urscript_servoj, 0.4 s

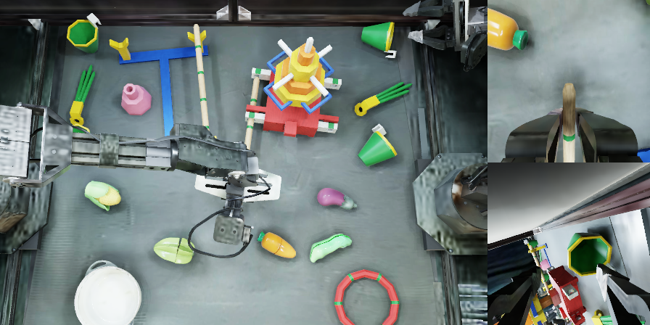R joints -107 23 28 67 75 145, 376 -377 80, 13 88 -45, -30 -40 -87, 58. L joints 3 32 -8 -4 65 102, 16 -18 38, -7 -1 -100, 13 99 -2, 9. Camera -151 -21 908, 26 0 -97, 0 -100 0
servoj([-1.8728, 0.3948, 0.4925, 1.1688, 1.3057, 2.5299]) # right
rq_move(16) # right
servoj([0.0597, 0.5531, -0.1351, -0.0723, 1.1420, 1.7741]) # left
rq_move(219) # left

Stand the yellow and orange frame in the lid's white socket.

rq_move(18) # right
servoj([0.0825, 0.5569, -0.1420, -0.0639, 1.1424, 1.7937]) # left
rq_move(255) # left
